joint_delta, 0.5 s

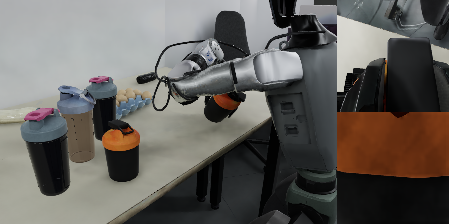R joints -46 -42 38 21 21 -36 80, 240 -40 71, -23 85 -47, 77 45 44, 79. L joints -81 44 -55 -14 -15 -4 -79, 172 -40 134, -36 -50 -79, -29 86 -42, 29. Camera -230 706 411, 63 -68 -37, -73 -68 0

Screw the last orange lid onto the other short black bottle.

R399483600500501551544458 L443491431550505364480471
